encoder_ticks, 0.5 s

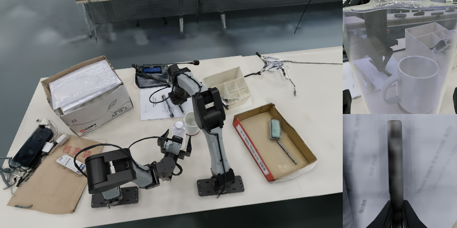R joints 17 132 107 -61 0 -2, 439 -98 29, 6 3 -100, 32 -95 -1, 11. L joints -77 98 19 72 -53 -4, 206 -68 138, 91 -40 -6, -40 -92 -1, 97. Camera -136 -23 942, 49 -3 -87, -10 -100 -2
2236,3548,3263,1350,2043,2026,11,1169,3160,2268,2868,1441,1998,97

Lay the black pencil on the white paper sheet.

2236,3550,3243,1358,2046,2026,0,1169,3160,2268,2868,1441,1998,98
